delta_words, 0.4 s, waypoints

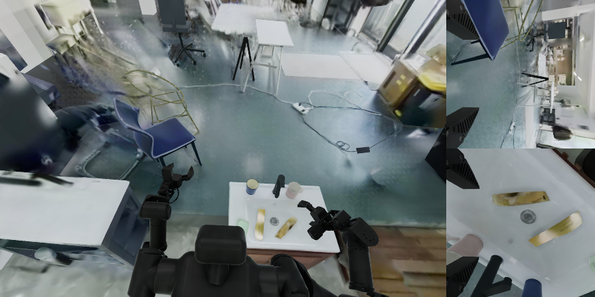R 484 1050 453, -18 87 46, -56 -48 67, 108. L -211 934 700, 19 27 95, 98 -1 -19, 108. Camera 1152, 2 75 67, 100 -3 0

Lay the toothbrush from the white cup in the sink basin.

done
